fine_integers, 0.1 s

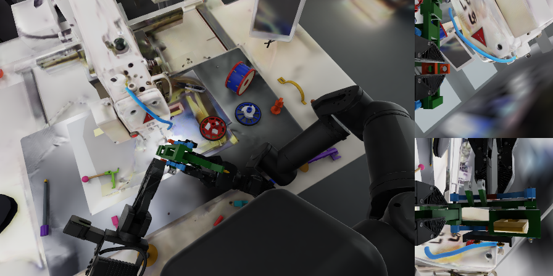R 344 -16 161, 68 68 27, 65 -73 20, 16. L 326 44 244, 64 -74 19, -48 -20 85, 19. Camera 137 14 757, 35 -19 -92, -47 -88 0
34401,-1629,16087,-14635,-7928,-21074,1615,32596,4438,24414,14524,1407,10164,1879

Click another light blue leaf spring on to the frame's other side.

34277,-1563,16027,-14618,-7978,-21047,0,32839,4121,24506,14501,1413,10166,0
